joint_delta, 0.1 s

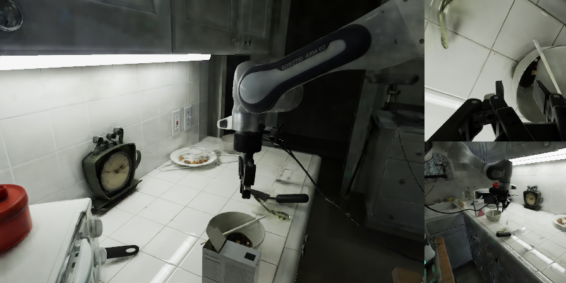R joints -8 13 -3 -108 11 115 -43, 574 -68 119, -10 19 -98, -46 86 22, 40. Camera 382 536 492, 42 -84 -34, -89 -45 2

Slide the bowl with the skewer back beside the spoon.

R506574516598507451476501
